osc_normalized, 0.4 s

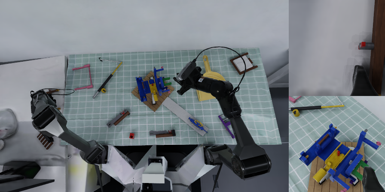R 324 -109 306, 48 60 -64, 79 -62 1, 19. L 250 615 16, -6 19 -98, 97 23 -1, 31. Camera 0 -11 1062, 30 6 -95, 1 -100 -6

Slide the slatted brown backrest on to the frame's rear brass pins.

[0.000, 0.000, 0.000, 0.000, 0.000, 0.000, 0.63, 0.002, -0.001, 0.001, 0.007, -0.001, 0.007, 1.00]
